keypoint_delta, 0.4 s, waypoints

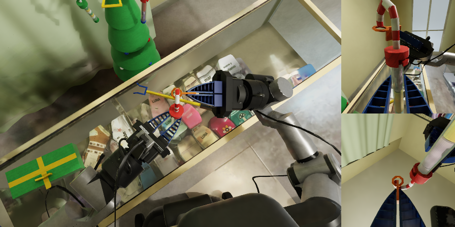R 52 560 198, -87 -47 -14, 1 28 -96, 4. L 11 645 159, 71 1 70, 70 1 -71, 22. Camera 910, 0 97 25, 100 0 0

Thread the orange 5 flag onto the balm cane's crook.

R501493501500501495499499504 L500500500484500516515500485
